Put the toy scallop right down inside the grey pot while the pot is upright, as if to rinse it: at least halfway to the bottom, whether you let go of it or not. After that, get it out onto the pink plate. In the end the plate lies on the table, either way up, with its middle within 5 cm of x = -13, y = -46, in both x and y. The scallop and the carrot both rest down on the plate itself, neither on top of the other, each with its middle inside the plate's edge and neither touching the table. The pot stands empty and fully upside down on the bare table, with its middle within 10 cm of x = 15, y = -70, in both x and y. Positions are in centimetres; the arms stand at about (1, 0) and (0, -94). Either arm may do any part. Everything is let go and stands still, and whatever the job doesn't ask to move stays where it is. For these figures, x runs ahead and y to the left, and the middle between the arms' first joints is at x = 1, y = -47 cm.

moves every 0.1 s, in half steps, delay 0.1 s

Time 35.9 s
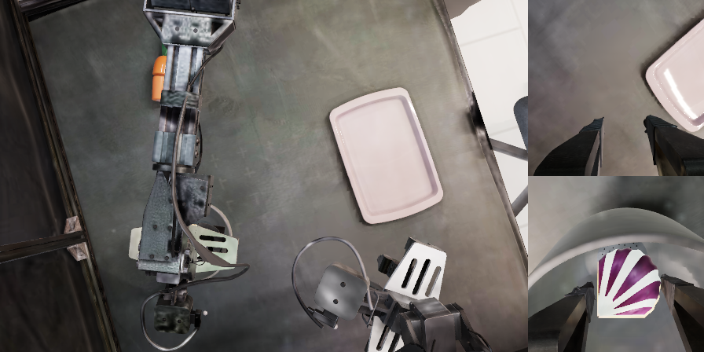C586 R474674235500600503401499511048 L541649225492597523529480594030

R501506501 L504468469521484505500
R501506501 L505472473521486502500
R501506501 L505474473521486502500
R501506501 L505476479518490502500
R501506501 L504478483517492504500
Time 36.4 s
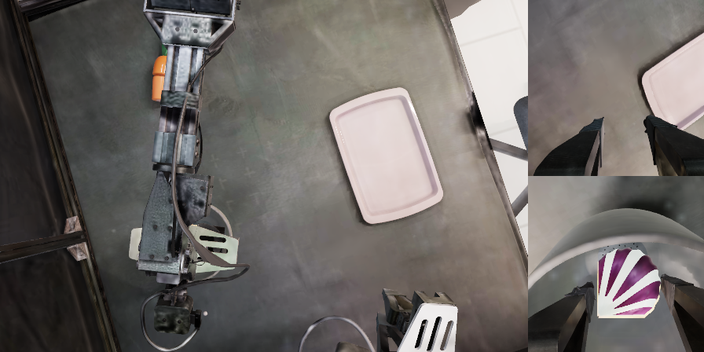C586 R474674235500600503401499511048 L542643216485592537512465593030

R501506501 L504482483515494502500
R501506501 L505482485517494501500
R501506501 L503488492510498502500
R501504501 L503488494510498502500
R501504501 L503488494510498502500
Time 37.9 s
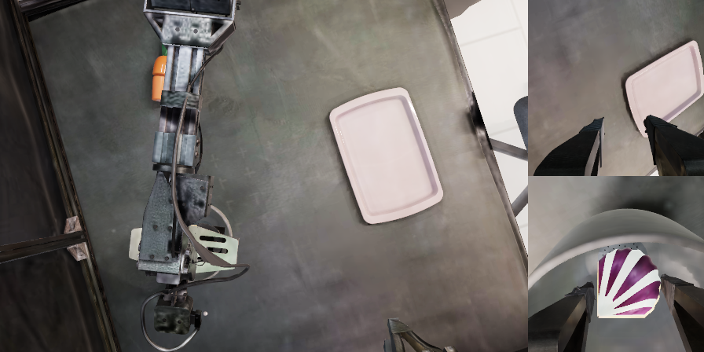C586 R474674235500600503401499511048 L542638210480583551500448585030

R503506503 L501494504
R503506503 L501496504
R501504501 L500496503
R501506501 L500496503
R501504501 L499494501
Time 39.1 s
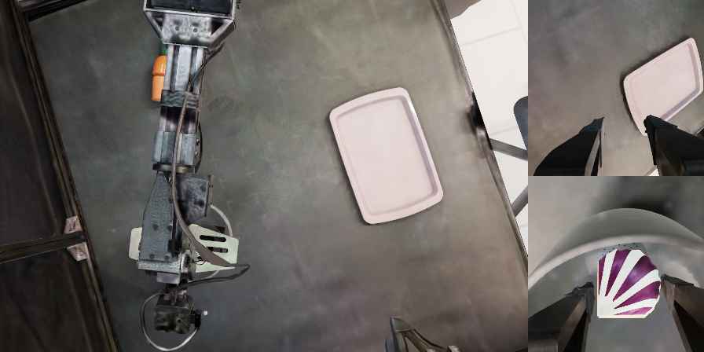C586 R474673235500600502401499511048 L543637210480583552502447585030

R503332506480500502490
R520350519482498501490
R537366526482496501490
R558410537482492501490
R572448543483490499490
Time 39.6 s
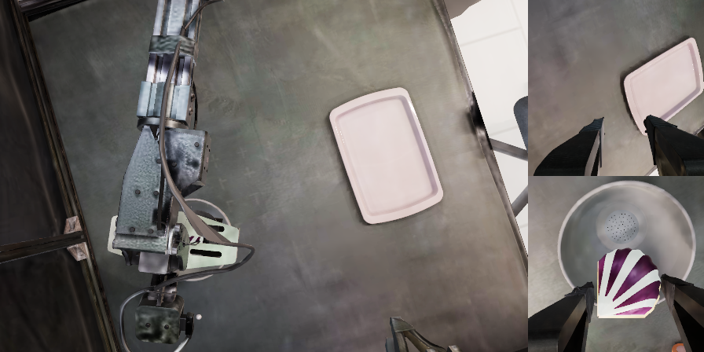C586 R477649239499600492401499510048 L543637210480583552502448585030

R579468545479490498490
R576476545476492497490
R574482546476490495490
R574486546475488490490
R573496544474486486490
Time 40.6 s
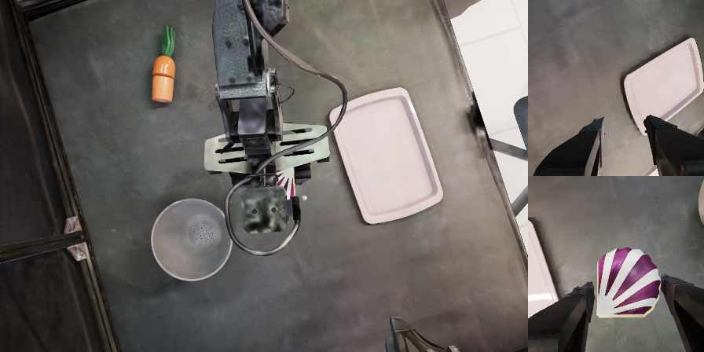C586 R508650257517590461402515490048 L543637210480583552502448585030

R570524542475492485490
R569524540474494486490
R569526540475494490490
R567528541475496493490
R565530541476496497490
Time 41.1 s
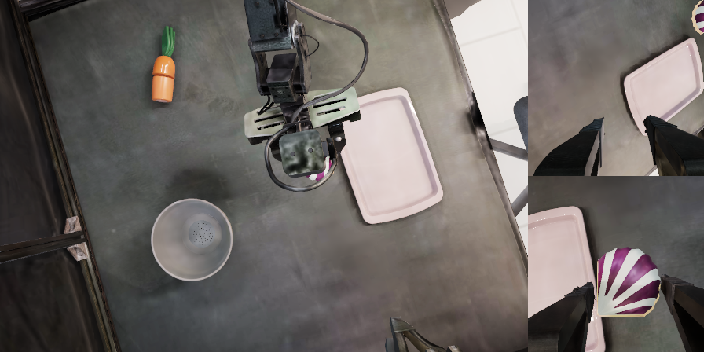C586 R523657266529579446404522481048 L543637210480583552502448585030

R565528541477496502490
R563528543477496505490
R563532543478494509490
R562532541478494512490
R560542542481496515490
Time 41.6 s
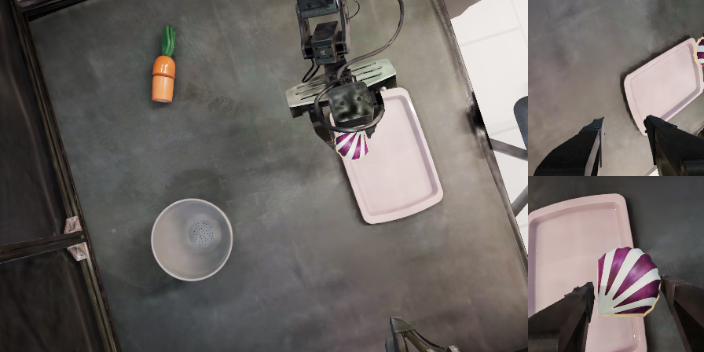C586 R537663275530569434405514473048 L543637210480583552502448585030

R550552541485500516490
R541558536488498516490
R520544522492498512490
R509538513495500510490
R504542510498500507490
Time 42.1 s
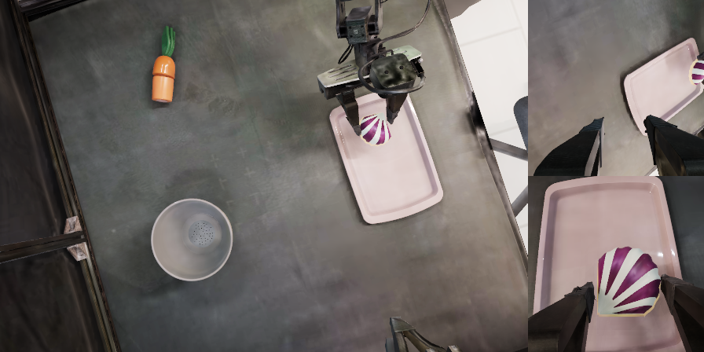C586 R547672281525564427405501469048 L543637210480583552502448585030

R501544510
R500540508
R498536507
R498526507
R498520507
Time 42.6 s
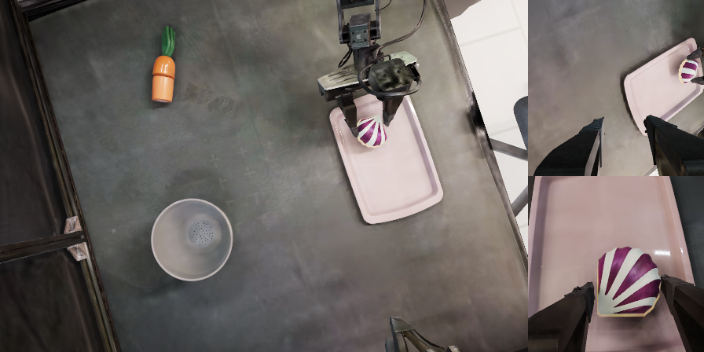C586 R548678281523563426405499470048 L543637210480583552502448585030

R498520507
R498524507
R497526508500498500490
R497524508
R497516506
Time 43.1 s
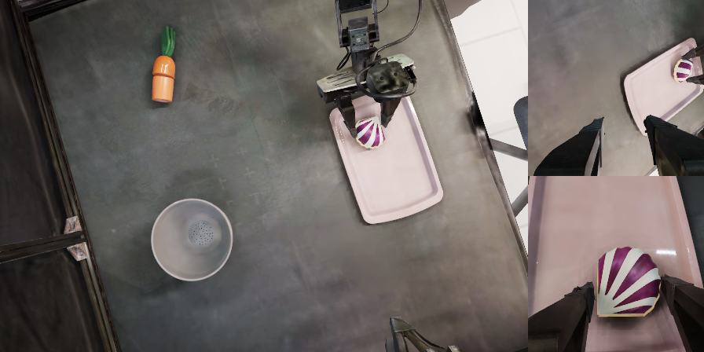C586 R548682281524563426405500469048 L543637210480583552502448585030

R495512507
R494508505
R494506505
R494508505
R494508505
R496506504
R496506504
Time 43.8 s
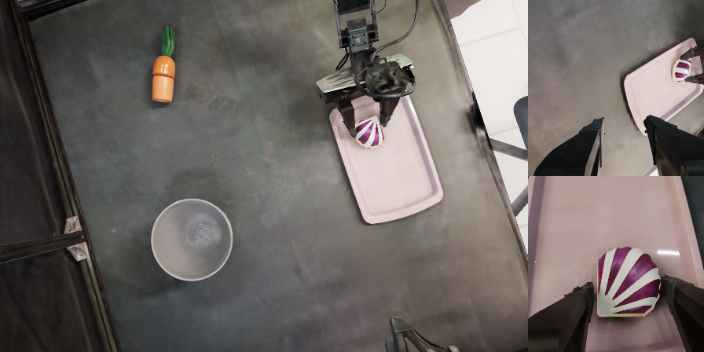C586 R548683282524563426405499468048 L543637210480583552502448585030

R496504504
R497506503
R497504503
R499504501
R499504501
R499504501
R499504501
R499504501
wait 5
R499502501503500500514 L490502507508488490516
R499502501503500500513 L482502513515478481516
R499498501500500500509 L472502517521472475509
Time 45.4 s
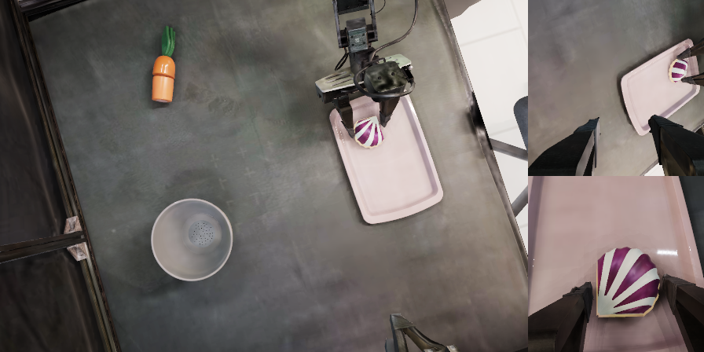C586 R547683282524563426405499469054 L542637211481582553497445583040

R507498505 L472504517521470475500
R505468509 L477504516521474478500
R502440514500498503500 L482504516521478481500
R502412514 L482504513519480482500
R508428506 L488506508512488489500
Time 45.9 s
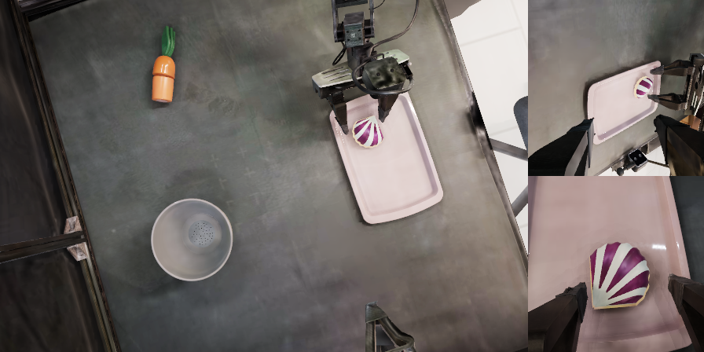C586 R545680284522565427405497469059 L536636215481576562471435570045

R490436509500500494500 L485506511513486488500
R467438514504498496500 L481504515519480482500
R466446507503500494500 L481504512516482485500
R450462505503504494500 L477504513519480485500
R441476510504502496500 L476504519524476481500
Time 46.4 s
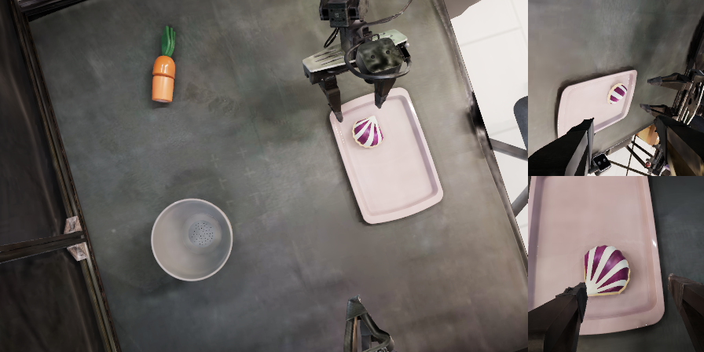C586 R540670287523568430405499468059 L532636218480570569456431558045

R430480509506502497500 L467504520526472479500
R423484508507504499500 L465502521529470479500
R425486509506504500500 L464504522529470479500
R424488512506504500500 L462502524529470479500
R424488512507504502500 L461504525528468477500
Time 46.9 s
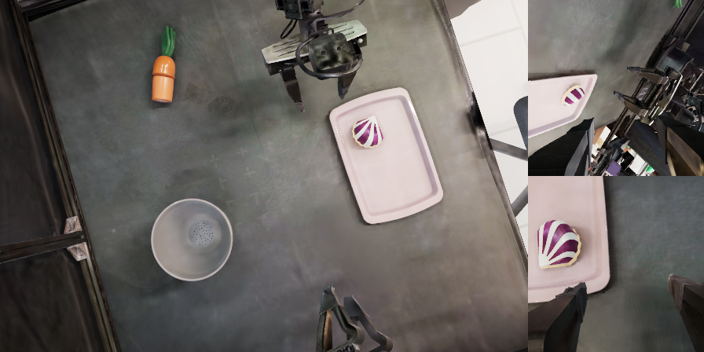C586 R523669291521573435404502472059 L524635223474558577437430532045

R423488511507506502500 L458504525526466479500
R423490511507508502500 L455504525524464478500
R423490511508510503500 L456502526524466478500
R423490511508510503500 L459504529522466477500
R420490510508508506500 L456502529521464478500
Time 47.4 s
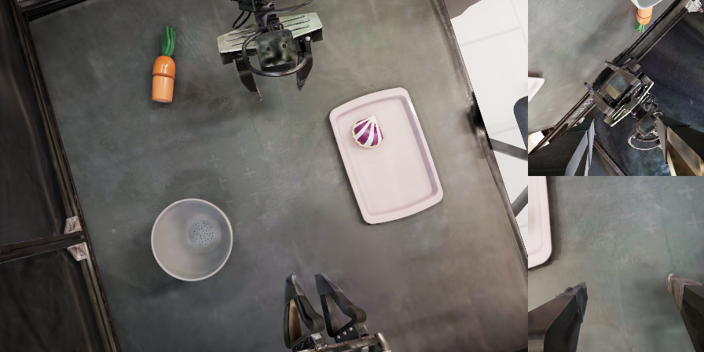C586 R506668295517578440402504478059 L513636229461549578422437500045

R420492510510510505500 L455500530518462481500
R420492510510512505500 L455494533516462482500
R420490508510512505500 L455492533514460482500
R420486505510512505500 L455492533512460481500
R418484502510512505500 L458494531511458479500
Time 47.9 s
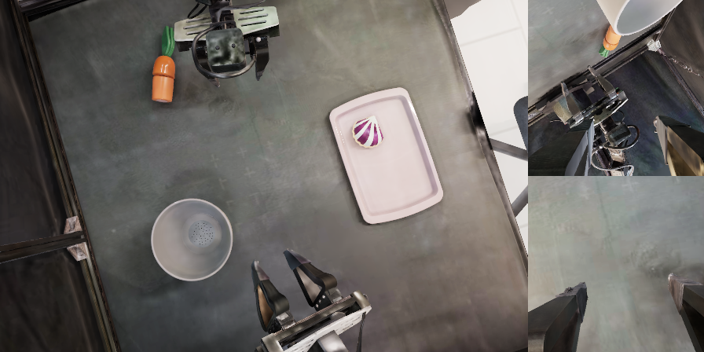C586 R491670300510585448401503486059 L503637234447548570419448473045

R416484500510512505500 L458496531508458479500
R415482499510512505500 L460494528507460480500
R416484500511512503500 L463494528505460479500
R424484499511510503500 L465494527504460478500
R428486498511508503500 L468492527505462476500
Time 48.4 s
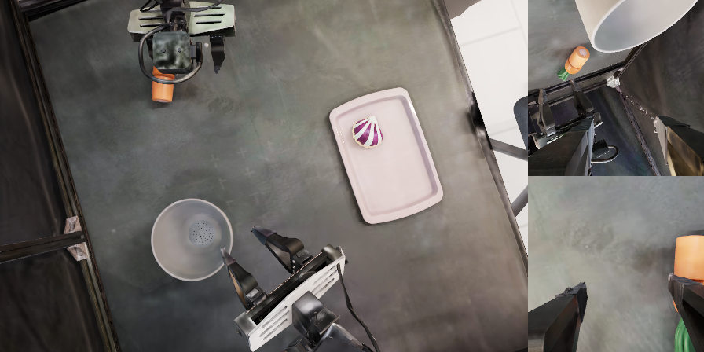C586 R472670304503591458400503498059 L491638240433555550427462443045

R439486496510506505500 L469496528508462476500
R445486493507504505500 L469502528508462476500
R449486492506504503500 L470512527511466476500
R449486492506504503500 L470520527515468478500
R464484490 L472524520515476484500
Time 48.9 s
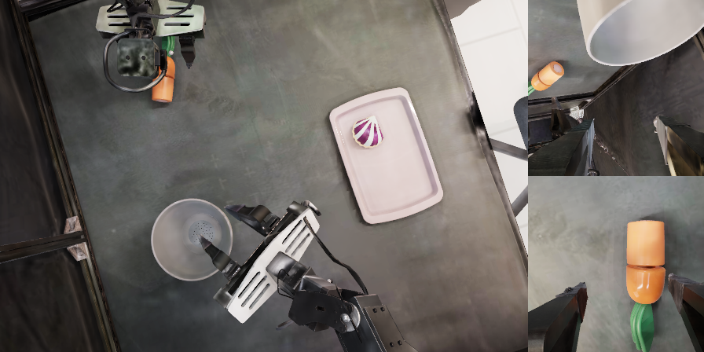C586 R461670306501595468400502502059 L482641245432566532440476424045

R479484486 L474522513513482491500
R491484484 L484508506510490496500
R491484481 L488504505510494499500
R491484484 L490502507510494499500
R492484483 L488506505510494499500
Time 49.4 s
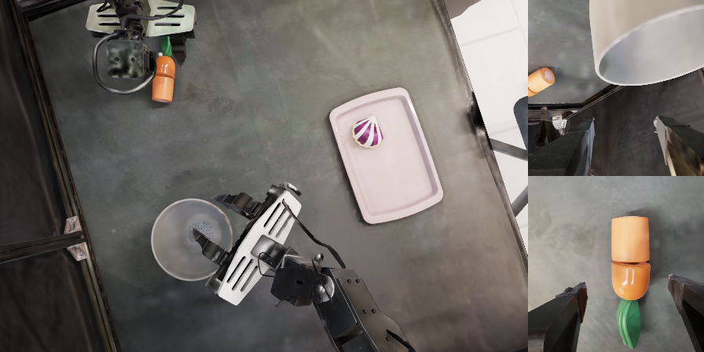C586 R458670307501595470400502503059 L478648247433569528448484416045

R494488487 L493498504510496499500
R496492493 L494496503507496499500
R497496494 L494500503507496499500
R499496496 L491502502509496498500
R500500500 L493502504509496498500
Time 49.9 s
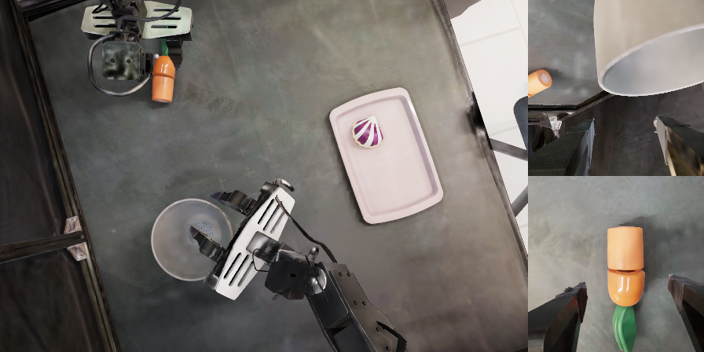C586 R457668305500595468400501503059 L477651248433569528450487414045

L491500502509496498500
L496494501507498499500
L499490501506498500500
L500488500
L500486500
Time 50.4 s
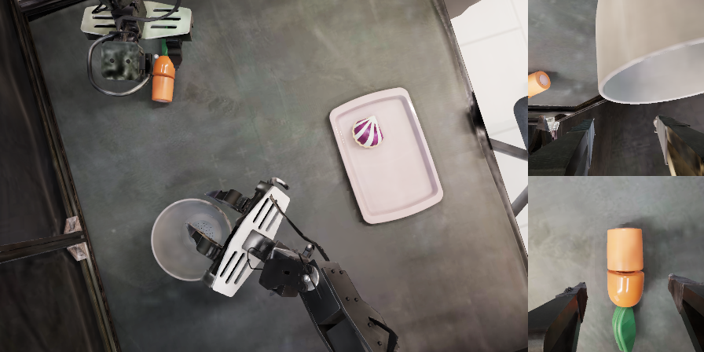C586 R457668305500595468400501503059 L476653248433569529451489414045

L500486500
L500486500
L500486500
L500486500
L500488500
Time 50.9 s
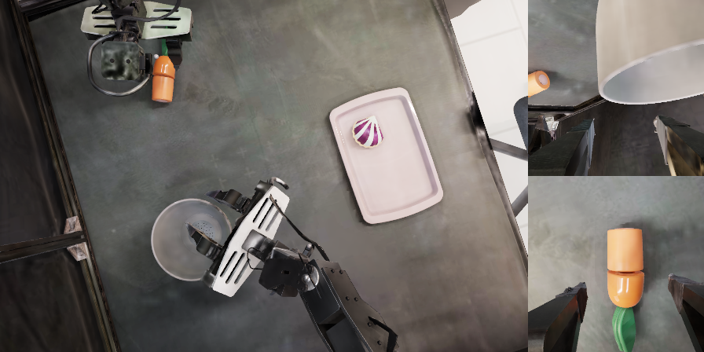C586 R457668305500595468400501503059 L476653248433569529451489413045

L500492500
L500494500
hold
hold
hold
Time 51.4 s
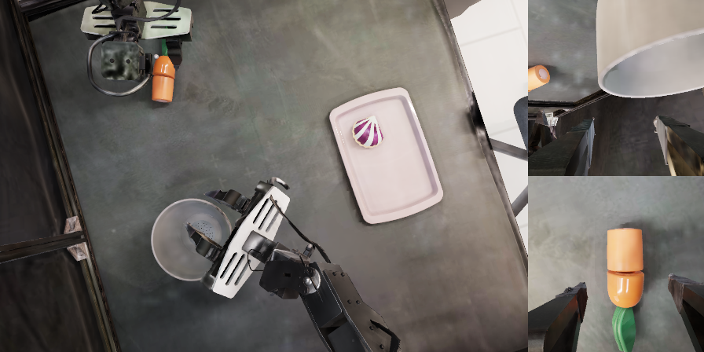C586 R457668305500595468400501503059 L476652248433568530452490413045

hold
R499520496500504500500 L500510508
R498540491500508500500 L499518517501502501500
R500536494501508499500 L499516517
R504534496 L501526516
R506538497 L502532517497504500500
R507528499 L502528514
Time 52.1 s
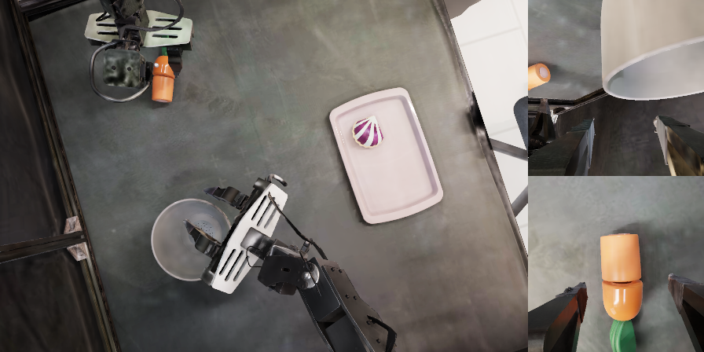C586 R456674303498594467400500507059 L475653250432567531452491413045

R507528502 L504526510
R507528502 L504530507
R507528502 L504530507
R507520502 L507528505
R507518502 L507530502
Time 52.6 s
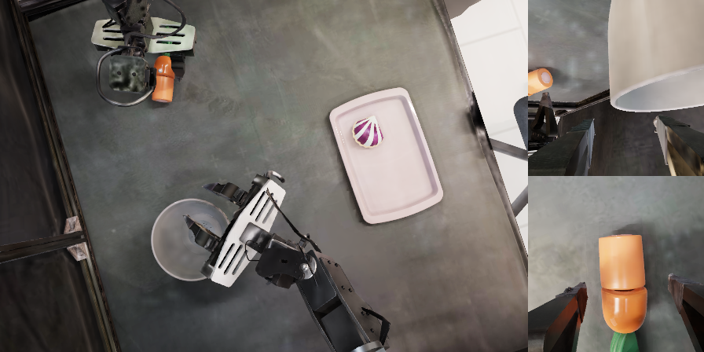C586 R456679303498594467400500507059 L474656251432566531452492413045

R507520502 L508532500
R507522502 L508534500
R506522500 L508534500
R507520502 L508532500
R507514502 L510528499
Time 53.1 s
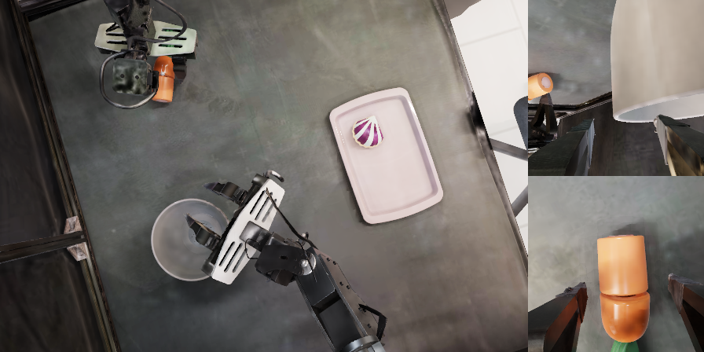C586 R456682303498594467400500507059 L474659251432566531452492413045

R507508502 L507522499
R507506502 L507520499
R507506502 L510520499
R507504502 L510520499
R504504502 L507514502
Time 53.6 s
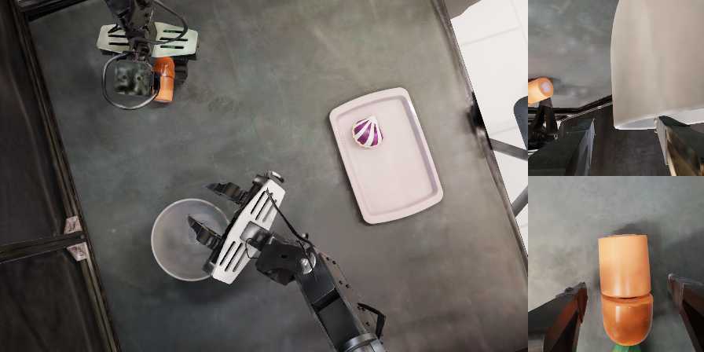C586 R457683303498595468400500507059 L474660251432566531451491413045

L506508503
L504506502
hold
hold
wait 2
R500498500500500500460 L500500500500500500460
